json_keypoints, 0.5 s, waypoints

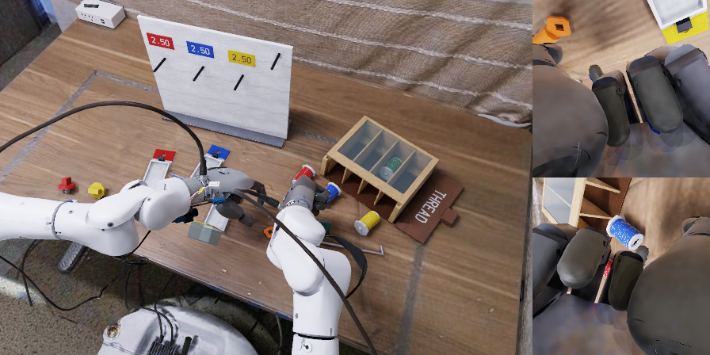R 531 -298 68, 26 -51 -82, -86 -51 4, 46, tips -17 -138 238, -14 -190 237, 4 -138 136, 28 -137 128, 37 -151 114. L 496 -158 75, -8 -36 -93, 99 9 -12, 33, tips -55 147 221, -53 188 222, -24 140 125, -1 144 121, 16 150 113. Camera 84 -330 901, 52 18 -84, 33 -94 0
{"right": {"points": [500.4, -237.2, 166.4, 559.8, -281.6, 66.4, 502.7, -315.2, 69.3], "thumb": [-17.0, -138.2, 237.7], "index": [-14.4, -190.3, 237.3], "middle": [3.6, -138.4, 135.9], "ring": [28.3, -136.7, 127.7], "little": [36.5, -150.9, 113.9]}, "left": {"points": [505.1, -115.3, 187.1, 522.2, -155.7, 72.3, 469.5, -160.6, 78.6], "thumb": [-55.2, 147.1, 221.3], "index": [-53.5, 188.1, 222.4], "middle": [-24.3, 140.5, 124.6], "ring": [-0.7, 144.1, 121.2], "little": [16.1, 150.3, 113.3]}}

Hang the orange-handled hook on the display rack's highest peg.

{"right": {"points": [528.5, -300.2, 180.8, 586.9, -324.9, 73.1, 537.6, -373.4, 80.0]}, "left": {"points": [504.5, -179.6, 161.3, 520.2, -219.8, 46.4, 469.1, -224.5, 52.7], "index": [-53.5, 188.2, 222.4]}}
